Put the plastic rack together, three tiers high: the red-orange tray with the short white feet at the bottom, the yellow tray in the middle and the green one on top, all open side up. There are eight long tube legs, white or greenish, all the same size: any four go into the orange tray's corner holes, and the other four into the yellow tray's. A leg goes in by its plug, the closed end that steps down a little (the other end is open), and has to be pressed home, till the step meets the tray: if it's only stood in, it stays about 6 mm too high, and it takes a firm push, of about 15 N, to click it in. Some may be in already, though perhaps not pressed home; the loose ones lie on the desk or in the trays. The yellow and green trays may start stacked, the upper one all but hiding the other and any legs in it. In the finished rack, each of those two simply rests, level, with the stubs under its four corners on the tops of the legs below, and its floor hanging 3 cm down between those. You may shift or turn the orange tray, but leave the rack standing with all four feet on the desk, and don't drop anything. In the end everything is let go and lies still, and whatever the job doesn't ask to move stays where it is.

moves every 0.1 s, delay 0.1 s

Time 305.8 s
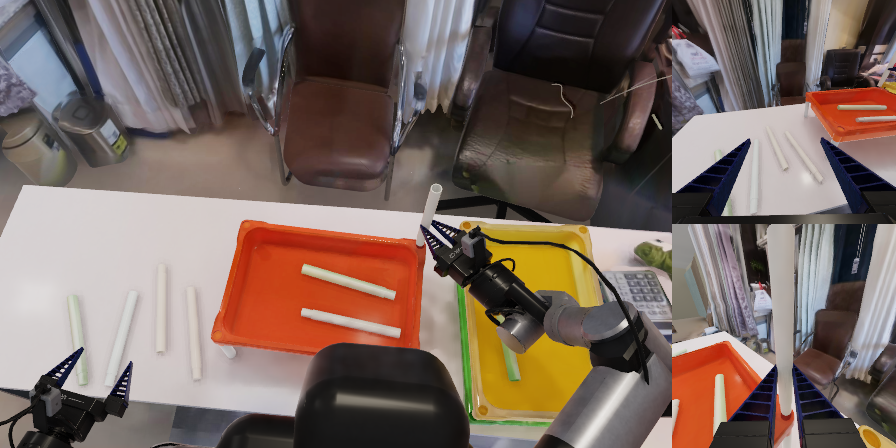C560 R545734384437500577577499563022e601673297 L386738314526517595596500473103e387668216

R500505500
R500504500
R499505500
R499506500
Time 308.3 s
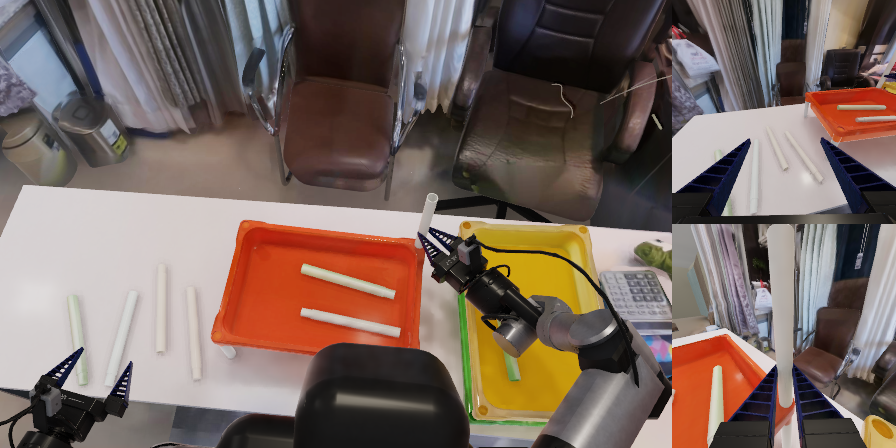C560 R545742384436500577577498564022e600681297 L386738314526517595596500473103e387668216

R502509496
R502509496
R502509496
R502509496
R502509496
R501509497
R501509497
R502509497
R501509497
R501509497
R501509497
R501509497
R500504498499500499490 L502500499500503500500
R499499500500500500490 L504500499500506500500
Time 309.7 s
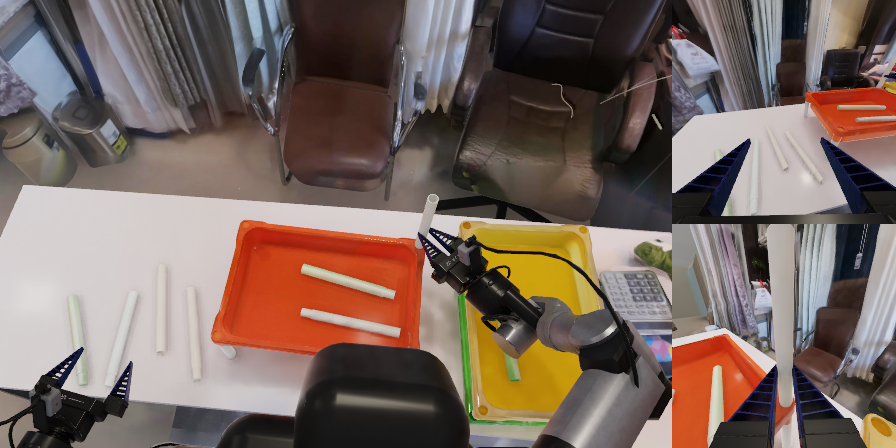C560 R545742384436500577577498564022e600681297 L387738314527517595596500473103e387668217

R500500500500500500531 L514500499499514500500
R500500500500500500531 L523500499499521500500
R505499494500500500525 L525501500500522501500
R510498489500500500506 L524502501500522501500
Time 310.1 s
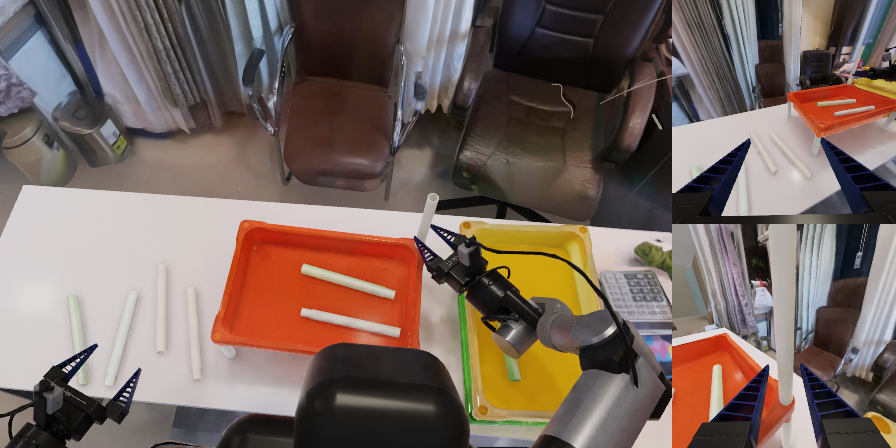C560 R545743383436500577577498564049e601681296 L394738313548517586588500452103e383668224

R521498477 L516501502499516500500
R528498468 L508501503500509501500
R517498478499500498495 L504501501500504501500
R501496491498499496494
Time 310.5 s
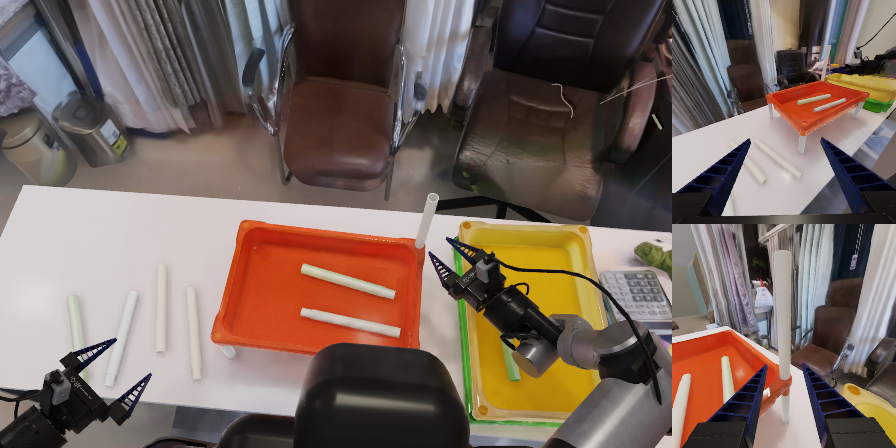C560 R553743374436502577577498564051e606677291 L400738313563517575576500436103e379669232

R484487491496497492500
R477484485493496488500e513461487
R460479478490494486500e511456485
R449477473488492484500
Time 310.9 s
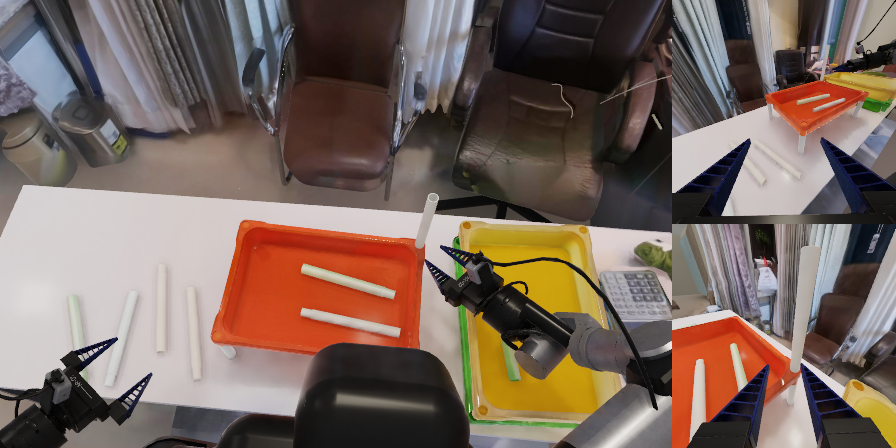C560 R547741368435520573574493567046e610666288 L400738313564517575576501435103e379669233

R439481468486488486500
R438489467484486486500
R440501469484483487500
R444508471486481489500
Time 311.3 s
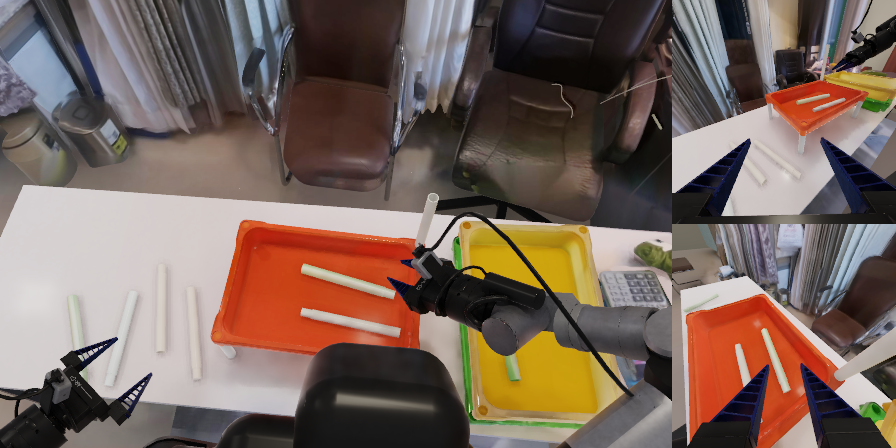C560 R524738356432551553560496580046e606651289 L400738313564518575576500435103e379669233

R458514480488484492500
R466516486490485495500
R472527491489483496500
R473533493488480497500 Le502504496
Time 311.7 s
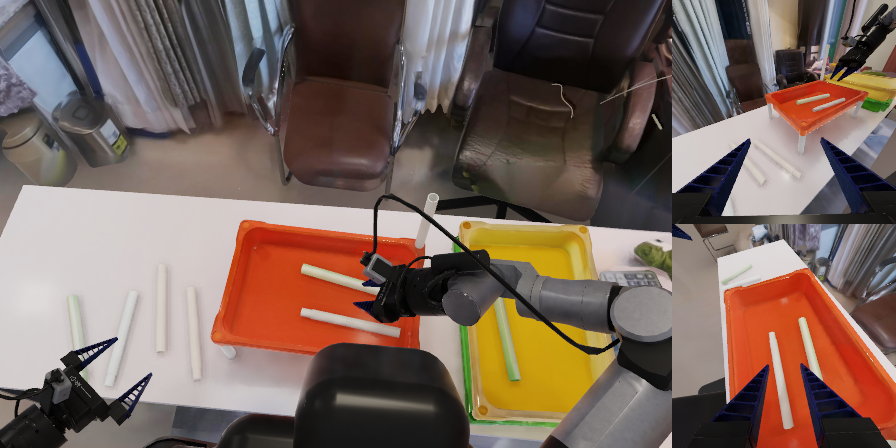C560 R507747346429567522536508593046e598658298 L400738313564518575576500435103e379669233

R484536499493489499500 Le502504495
R493539502
R499531499
R499520499
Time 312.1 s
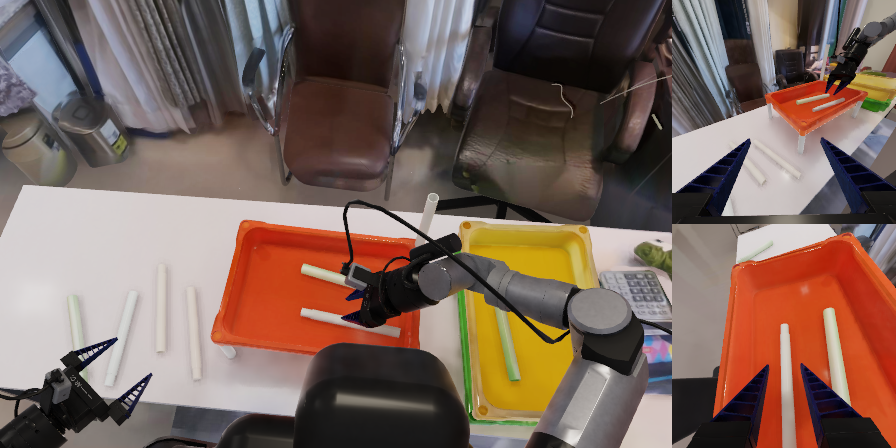C560 R501762344429570505523515596046e593675303 L400738313564518575576500435103e380669232

R499507503
R499501502e501507498
R500499503e502505498
R499498502
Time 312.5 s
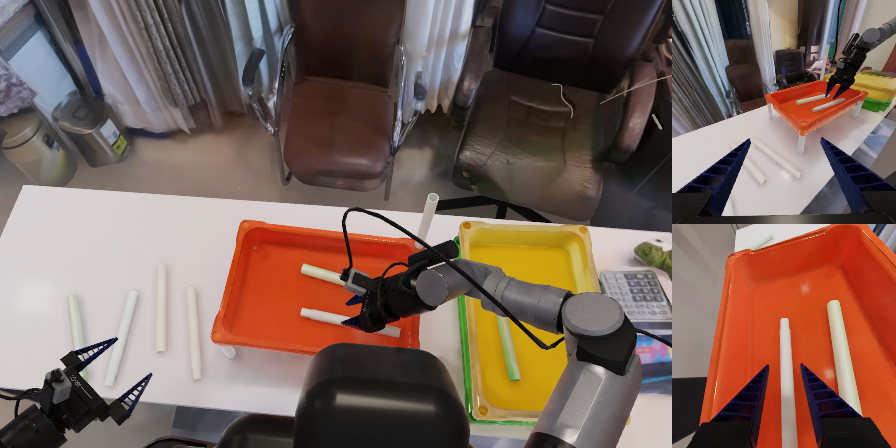C560 R501766343429570506523515596046e592679303 L400738313564518575576500435103e380669231

R499498502
R500498503
R500498502
hold
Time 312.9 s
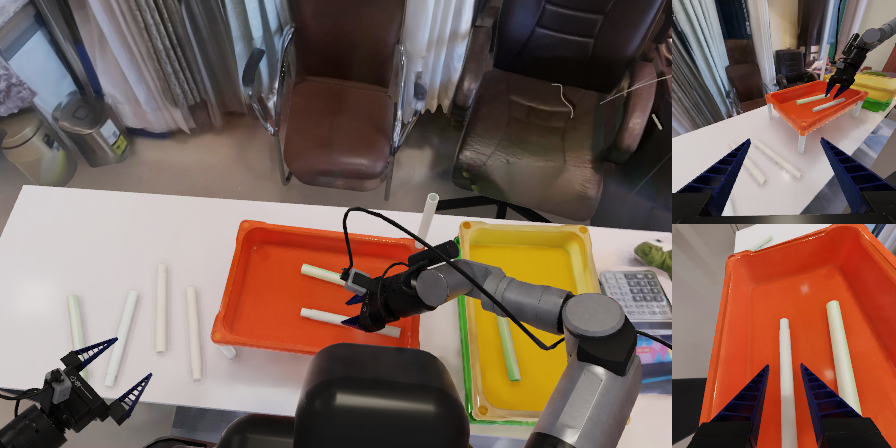C560 R501766344429570506523515596046e592680303 L400738313564518575576500435103e380669231

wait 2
R500507499499499500500
R501514498
R501520497
R500521497
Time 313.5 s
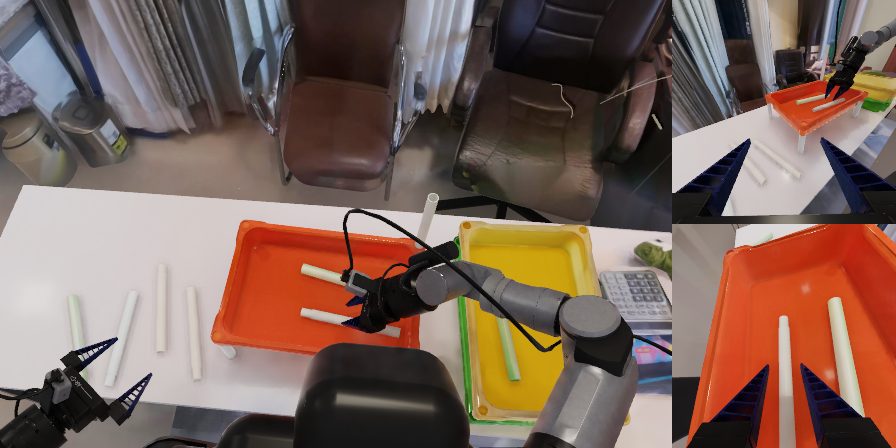C560 R501770343429570505522516596046e592683303 L400738313564518575576500435103e380669231

R499517497e499519495
R499513498e500517495
R499507499500500501460
R500504499500499500460
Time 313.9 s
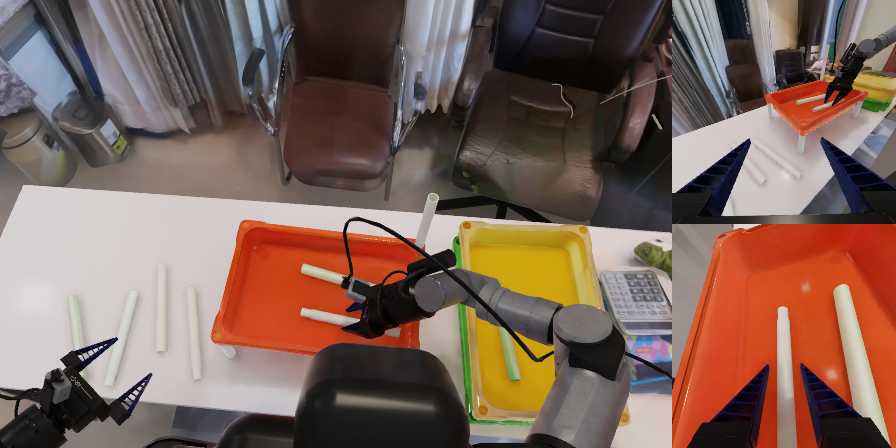C560 R501775343429570505522516596039e591688301 L400738313564518575576500435103e380670231

R500502499500500500469
R499501499500500500480
R499502498500500500480
R500502499500500500480e501507497
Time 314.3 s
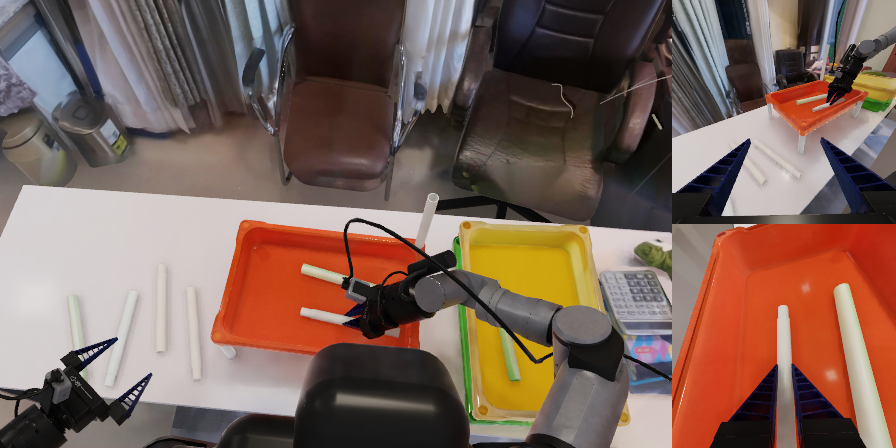C560 R501776343428570505522515596021e591689301 L400738313564518575576500435103e380670231

R500496499e503503497
R500490500
R500480504
R500473506
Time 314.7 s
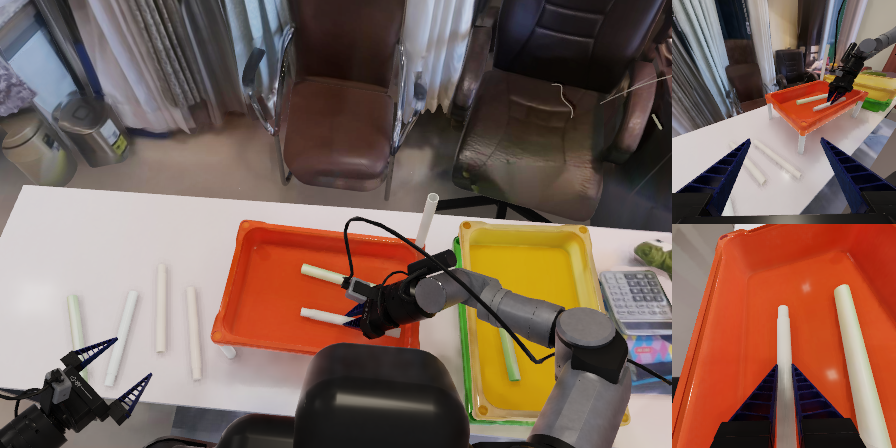C560 R501773342429570505522516596021e592688301 L400738313564518575576500435103e380670231

R499477505
R499483503
R500491501
R500496501
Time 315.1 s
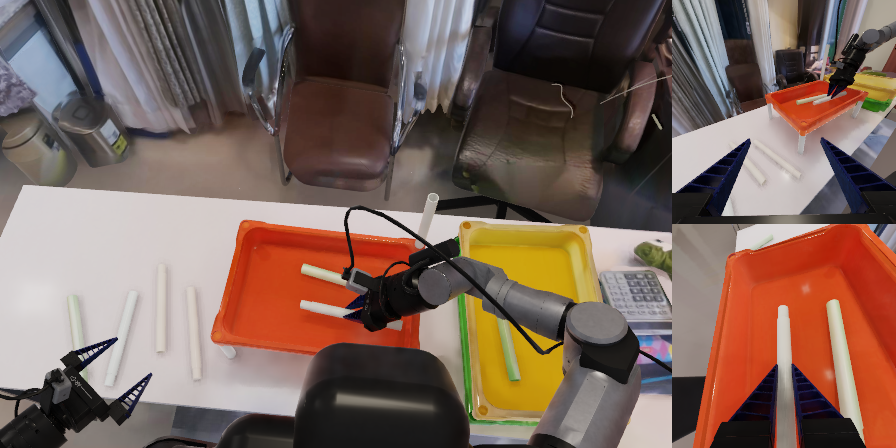C560 R501766344429570505522516596021e593684301 L400738313564518575576500435103e380670231

hold
hold
hold
hold
hold
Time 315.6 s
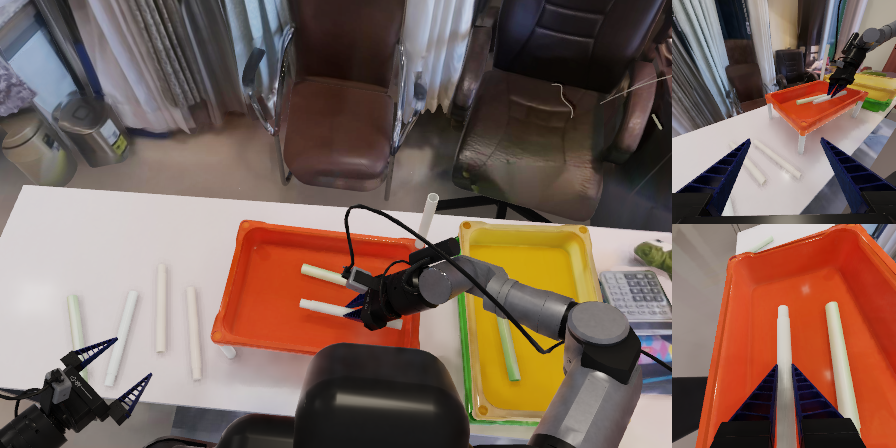C560 R501765344428570505522516596021e594683301 L400738313564518575576500435103e380670231

hold
R498494500498502500490
R496488500495503500490
R495477498490507499490
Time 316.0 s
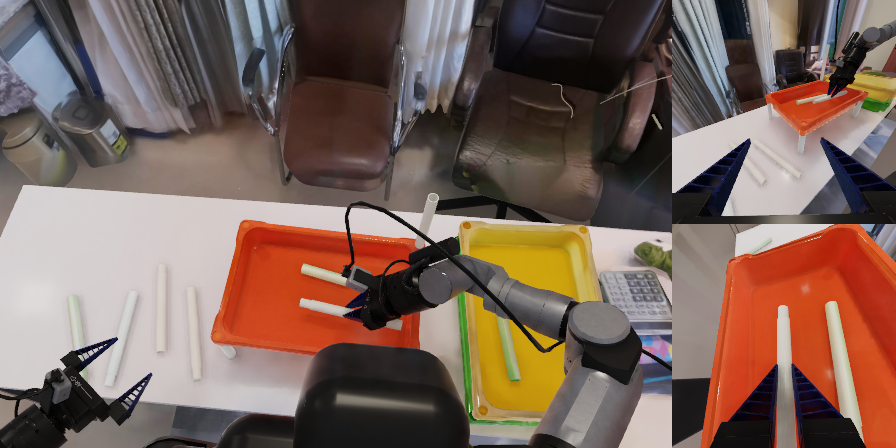C560 R501764344429570504524518595021e594682301 L400738313564518575576500435103e380670231

R495469496485512498490
R501467490481514496490
R507470485478515495490
R514474484477516494490
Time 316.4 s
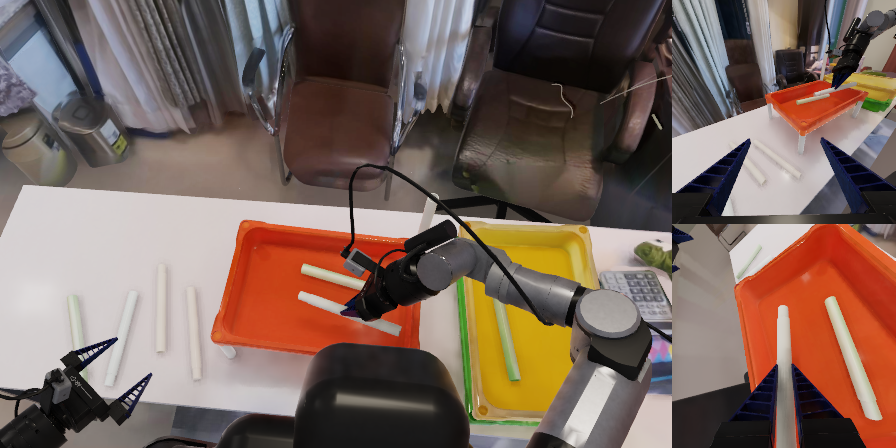C560 R501752340431572499542541581021e593673303 L400738313564518575576500435103e380670231

R518478483477516494490
R521481483478516493490
R523483483478516492490
R524484484477516492490
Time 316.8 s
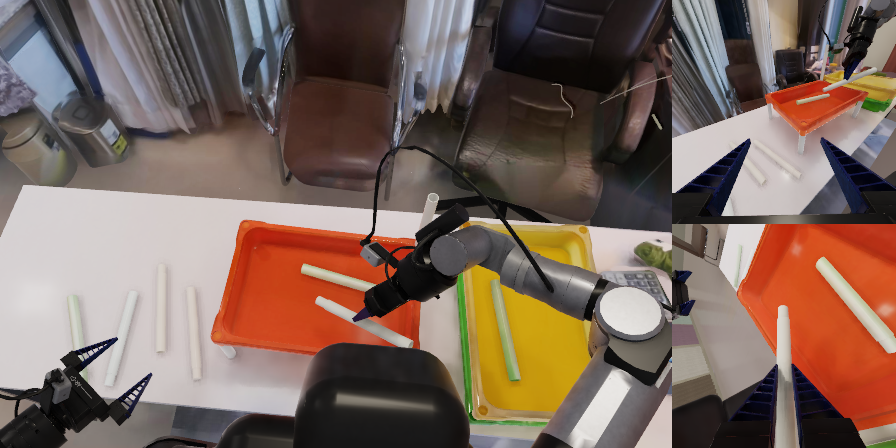C560 R508743332436576489563560549021e596665301 L400738313564518575576500435103e380670231

R526485485477516491490
R527486487478517490490
R527487487479517490490
R527488488479517490490
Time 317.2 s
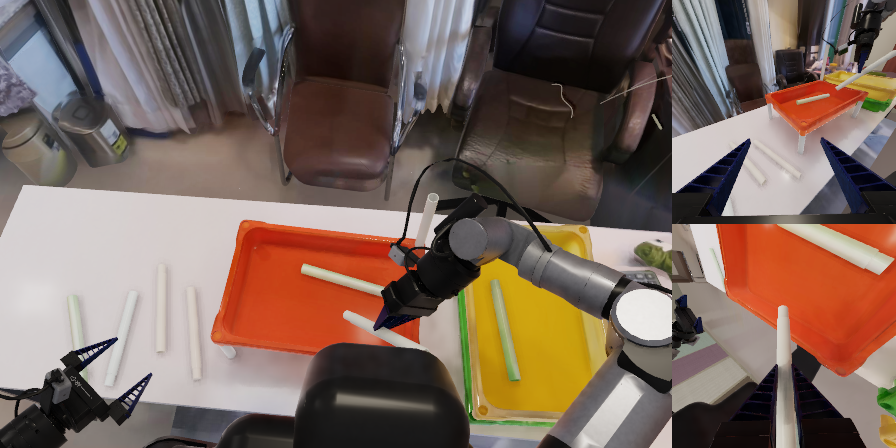C560 R519737325441578477578562509021e599659299 L400738313564518575576500435103e380670231

R527489489479518490490
R526490491479518489490
R525490491479518489490e502490496
R522492493480518489490
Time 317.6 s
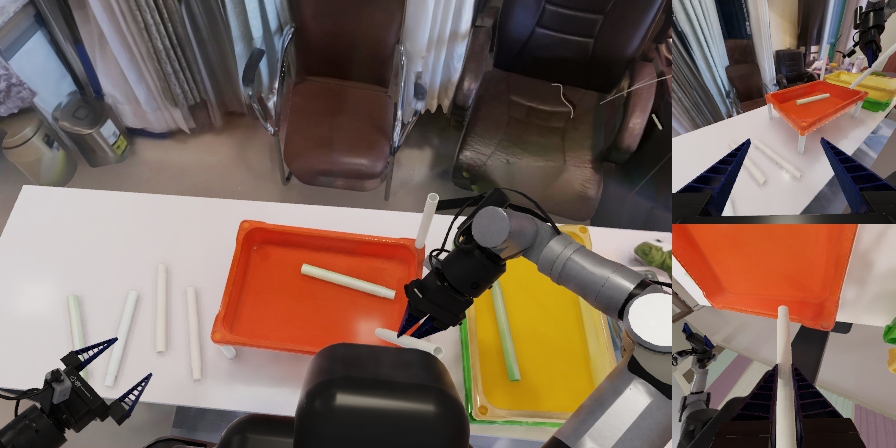C560 R531731318445576465583543464021e601656296 L400738313564518575576500435103e380670231

R521494494481519488490
R515496495481519489490
R512498497481519489490
R504502499483517490490
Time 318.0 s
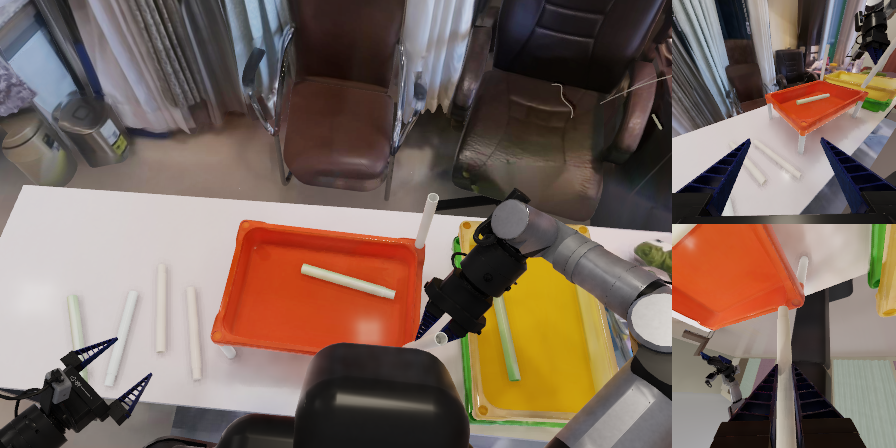C560 R537730315446573458574518435021e601654295 L400738313564518575576500435103e380670231

R497505500486514491490
R494506500493507495490
R494505502
R496502501
